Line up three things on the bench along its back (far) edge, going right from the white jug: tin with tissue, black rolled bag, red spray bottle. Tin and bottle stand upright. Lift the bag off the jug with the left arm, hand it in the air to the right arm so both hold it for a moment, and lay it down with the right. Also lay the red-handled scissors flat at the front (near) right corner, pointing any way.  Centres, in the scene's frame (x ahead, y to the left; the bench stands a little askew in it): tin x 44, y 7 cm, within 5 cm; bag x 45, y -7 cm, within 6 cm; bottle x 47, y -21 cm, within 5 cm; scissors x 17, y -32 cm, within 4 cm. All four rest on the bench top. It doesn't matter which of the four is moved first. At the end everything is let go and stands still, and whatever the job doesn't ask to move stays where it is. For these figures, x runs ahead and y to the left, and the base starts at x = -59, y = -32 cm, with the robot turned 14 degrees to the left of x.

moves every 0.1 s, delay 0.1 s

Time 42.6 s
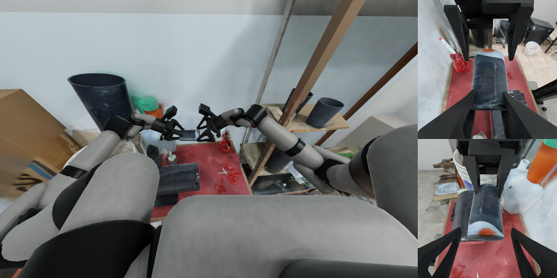C546 R487593346417555495494500600078e590577288 L474595346585553504505501400034e414573254

R491503500
R493502501
R494501502
R493501501
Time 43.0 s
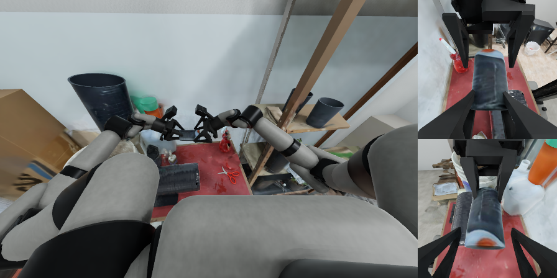C546 R483594346417555495494500600078e588578289 L474595346585553504505501400034e414573254

R493501501
R496501501
R499500502500501499494
R501500502500501499494
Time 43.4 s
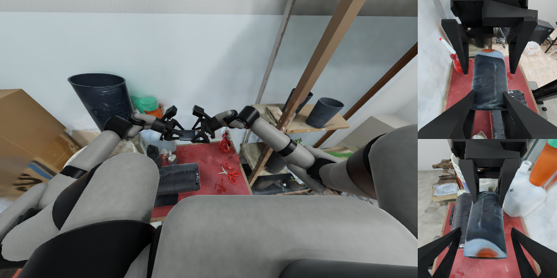C546 R481595346417555495494500600075e586578289 L474595346585553504505501400034e414573254

R501500502500501499489
R501500501500501499489
R501500501500501499489
R500499501500500500489
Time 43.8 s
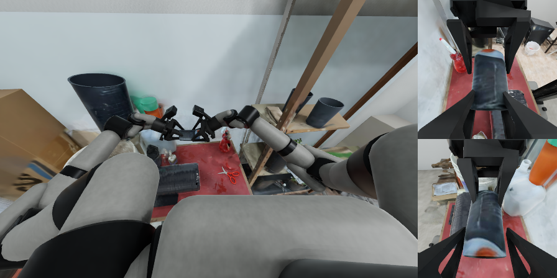C546 R481595346417556496495500600060e586578289 L474595346585553504505501400034e414573254

R500499501500500500489
R500499501500500500489
R500498500500500500489
R500498500500500500489
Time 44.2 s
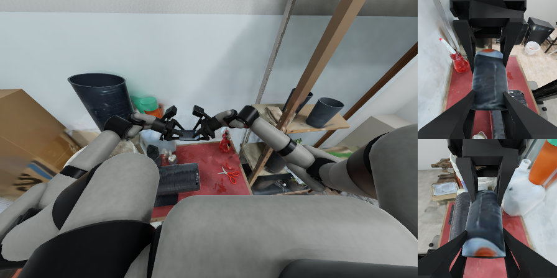C546 R481595346417556496495500600042e586578289 L474595346585553504505501400034e414573254

R500499500500500500489
R500499500500500500489
R500499500500500500489
R500499499500500500489
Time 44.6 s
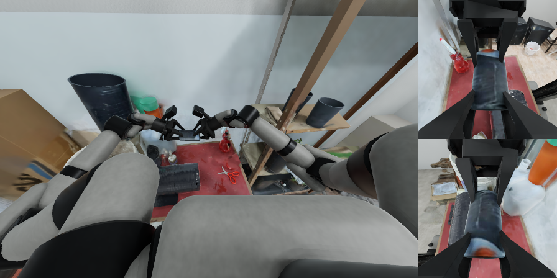C546 R481595347417556496495500600033e586578290 L474595346585553504505501400034e414573254

R500499500500500500494
R500500500500500500494
R500499500500500500494
R500499499500500500505
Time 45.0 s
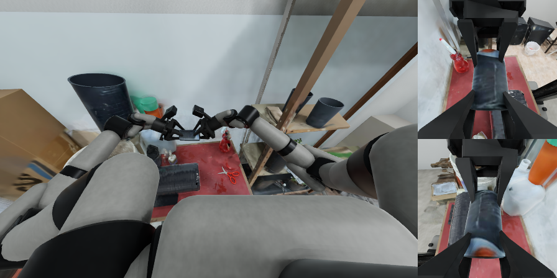C546 R481595346417556496495500600033e586578290 L474595346585553504505501400034e414573254

hold
hold
L499499500500500500537
L499499500500500500537
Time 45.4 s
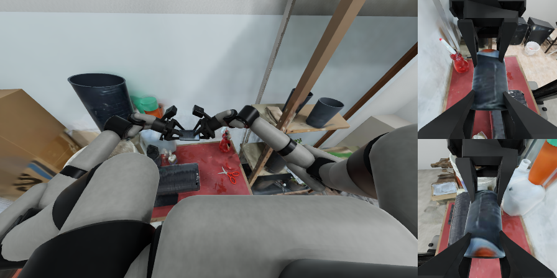C546 R481595347417556496495500600033e586578290 L474595346585553505505501400044e414573254

L500499500500500500526
L500500500499500500506
hold
hold
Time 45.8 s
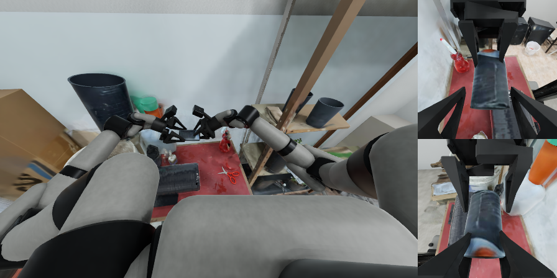C546 R481595347417556496495500600033e587578289 L474595346585553505505501400070e414573254

hold
R506502502500502500500 L486496499500499500500
R513505505500504500500 L472493498499498500500
R516507506500505500500 L465492498499497501500
R515517512500511501500 L479504497498492502500
R511525515500516501500 L489511499497486504500e497498483
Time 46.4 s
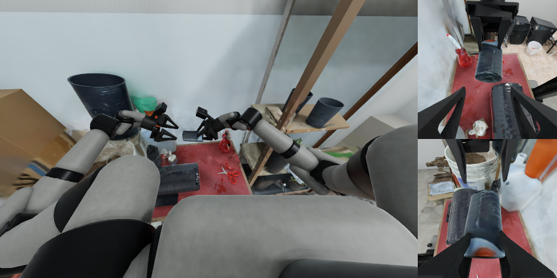C546 R486598349417556504504499600033e588580286 L462592347583554511512501401070e413572251

R506521509499511500500 L497511498497490503500e497496488
R506520511499512500500 L497511498498491503500
R507522517501516500500 L495512501498486504500
R506519511499512501500 L498510500498490503500
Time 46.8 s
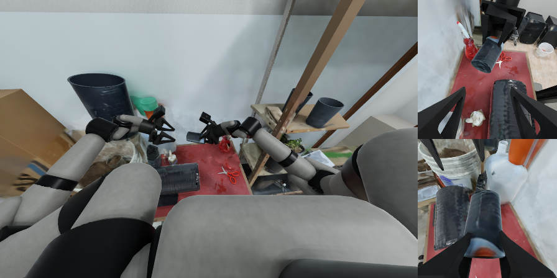C546 R488607354419556517520499598033e587585282 L461596347578558521527499404070e413573247

R506522509498511501500 L498510500498490502500
R509524517500516500500 L495511502498485504500
R507518513500512500500 L497509500499489503500
R506523509499512500500 L496510500499490503500
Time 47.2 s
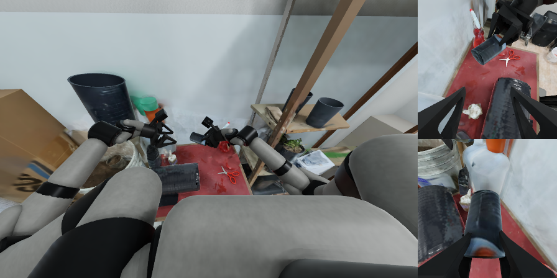C546 R491616358423556532538500592033e583592277 L460600347572563531542497409070e414575244

R509525517500516500500 L493512503498485505500e502502494
R506517513500512501500 L497508502499489503500e500500496
R506522510499511501500 L498508500499490502500
R507524517501515501500 L494510502498486505500
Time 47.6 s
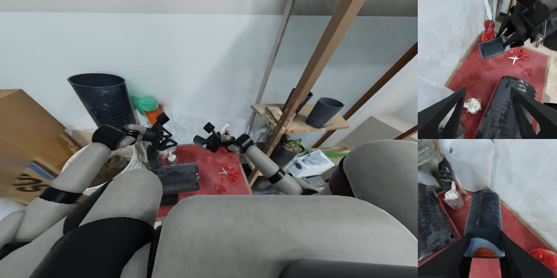C546 R494626362431557545555501584033e578598272 L457605349561567542558498418070e415577242

R507518515501512500500 L497508500498490503500
R503521511499510501500 L499508500498492501500
R504524517500512501500 L497511501498490503500
R505525520501513501500 L498512500497490503500e501501503
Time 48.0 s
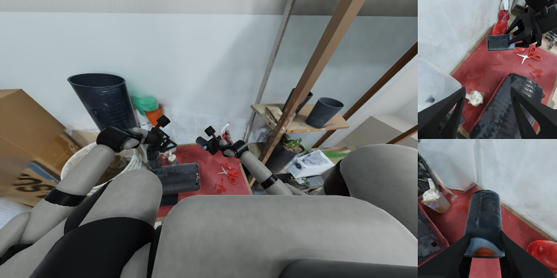C546 R496634368439557555567500574033e572601270 L455609349552571547568498427070e416578242

R503528517500511500500 L497511502497490503500e500499505
R501528519500510501500 L495514502496490503500
R502528522501510501500 L494516502495490504500
R501515514501506501500 L496508502497493502500
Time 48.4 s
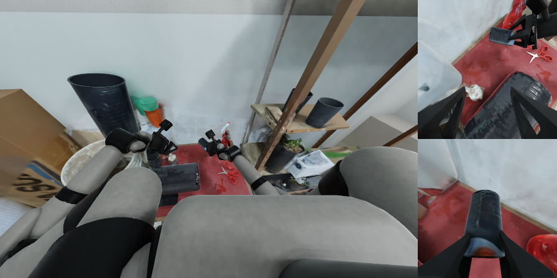C546 R498648376450557565579500561033e562603271 L454617349540577549579498439070e417580244

R499516513500505501500 L495509503497493502508
R500521519501507501500 L493515503496491503508
R502527522501509500500 L492519503495491503505e503502510
R500513515501505500500 L494509503497494502500e500498507
